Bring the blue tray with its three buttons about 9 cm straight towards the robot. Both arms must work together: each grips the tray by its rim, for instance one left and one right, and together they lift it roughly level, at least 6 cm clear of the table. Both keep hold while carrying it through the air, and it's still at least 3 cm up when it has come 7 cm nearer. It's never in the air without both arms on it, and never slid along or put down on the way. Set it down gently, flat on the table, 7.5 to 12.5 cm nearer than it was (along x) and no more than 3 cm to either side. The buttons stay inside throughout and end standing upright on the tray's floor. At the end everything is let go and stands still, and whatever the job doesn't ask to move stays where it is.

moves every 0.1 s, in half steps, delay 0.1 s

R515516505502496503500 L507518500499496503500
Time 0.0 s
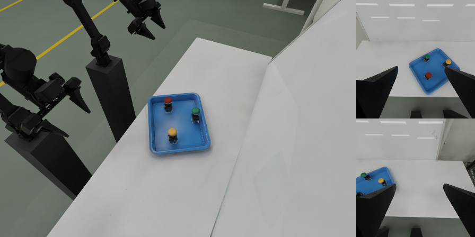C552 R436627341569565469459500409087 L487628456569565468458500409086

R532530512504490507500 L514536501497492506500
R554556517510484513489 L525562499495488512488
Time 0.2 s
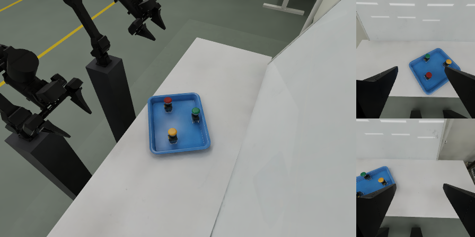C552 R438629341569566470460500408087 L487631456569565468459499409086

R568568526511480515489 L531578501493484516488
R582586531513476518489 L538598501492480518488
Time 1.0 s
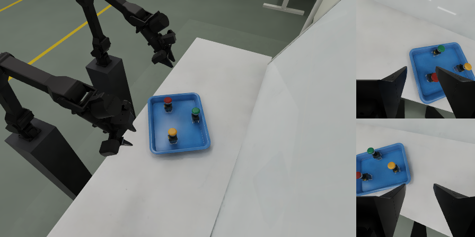C552 R469665353553585506491512401047 L501670455558579478488481403047

R574610532515472522500 L536610495491478521500
R557598527513476518500 L532596495492482518495
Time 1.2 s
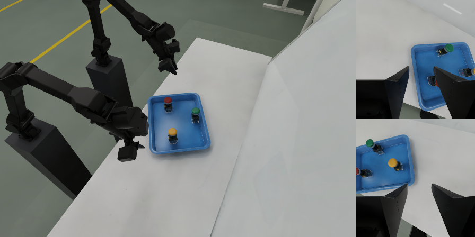C552 R476676356545588515499517402040 L504681455554582480497478402039

R541588520511480515500 L526580497495484515505
R524566514509486511500 L520558495494488510500
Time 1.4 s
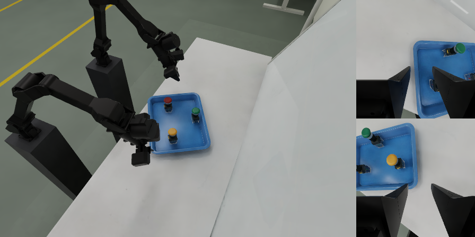C552 R481687359538590523506522403040 L507690455550585481505476403040

R515550510507488508500 L512546497496490509500
R507524505502494503500 L506522499498494504500
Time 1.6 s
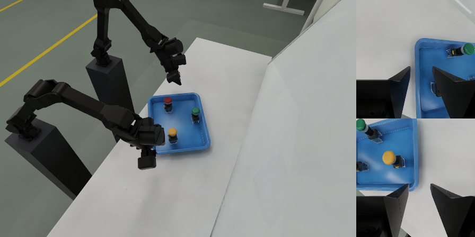C552 R483693360533590527510525404039 L508696455547586482509475404040

R504506502 L502506499
hold
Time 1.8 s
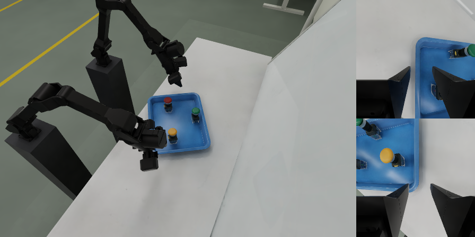C552 R484695360532591528511526404039 L509698454547586482511474404040

hold
hold
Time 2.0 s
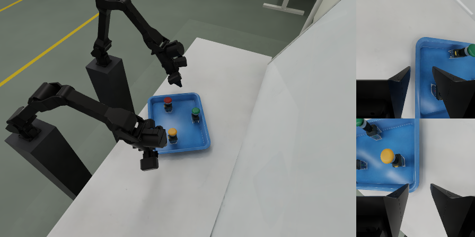C552 R484695360532590528512526404039 L509698454547586482511474404040

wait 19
L497504499
R506516506 L509516499
R512530516501498502500 L519528496
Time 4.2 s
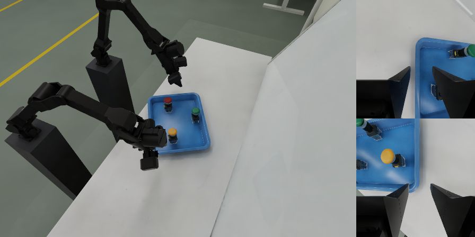C552 R484695360532590528511526404039 L509698454547586482511474404040

R517550522 L530542492
R520560523 L537548488
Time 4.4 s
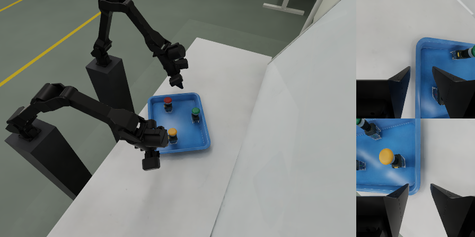C552 R485699362532591528512526404039 L511702454547586482512474404040

R522560522 L534550487
R522556518 L532548488
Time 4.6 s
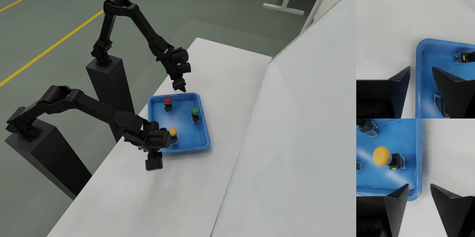C552 R487705365531591529512526404039 L515707453547586482512474404040

R520544514 L527540491
R515538510 L523532492
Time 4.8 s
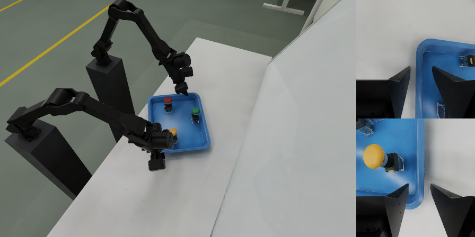C552 R489710367531591529512526404039 L517712452547587482512474404040

R508528507 L517520493
R508520507 L514516496
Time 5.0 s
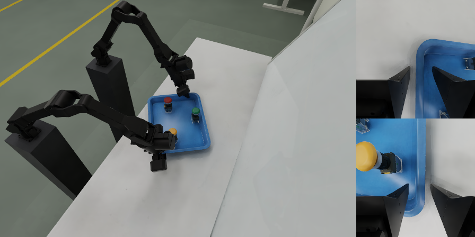C552 R490714368531591529512526404039 L519715451547587482512474404040

R506514503 L508508498
R504508500 L506508499
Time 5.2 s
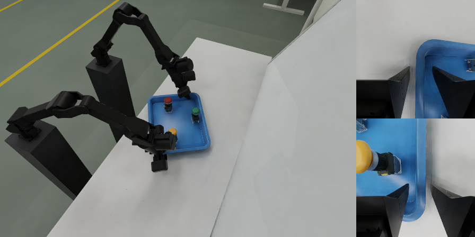C552 R491715368531591529512526404039 L520717451547587482512474404040

R502506499499500503461 L503502498499500498460
R500502500499500503461 L502500499500500500460
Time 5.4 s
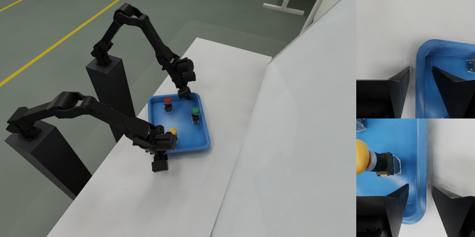C552 R491716368531591528512526404032 L520717451547586482512474404032

R500500500500500500477 L500498500500500500476
R500500500500500500487 L502498499499500498486
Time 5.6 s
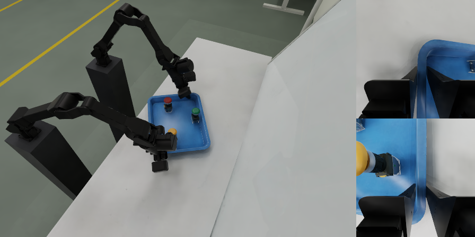C552 R491716368530591528511526404014 L520717451547586482512474404014

R499502503500500500487 L502498499499500498486
R500502500500500500487 L500498500500500500486
